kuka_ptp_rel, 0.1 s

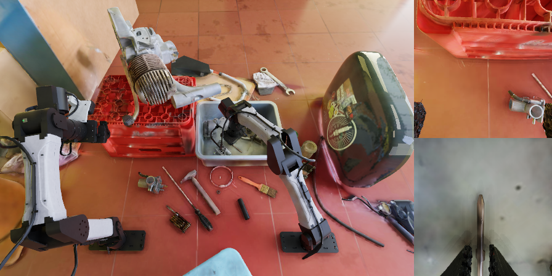R joints 31 145 128 -69 -2 -15, 431 -87 21, 4 6 -100, 72 -70 -1, 16. L joints 12 77 99 -84 7 10, 274 390 316, 48 -3 -88, 0 -100 3, 94. Camera -142 7 937, 54 2 -84, 1 -100 -1

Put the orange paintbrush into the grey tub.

R: PTP_REL {A1 -0.02, A2 0.00, A3 4.13, A4 -4.55, A5 0.03, A6 0.01}
R: GRIP(15.4)
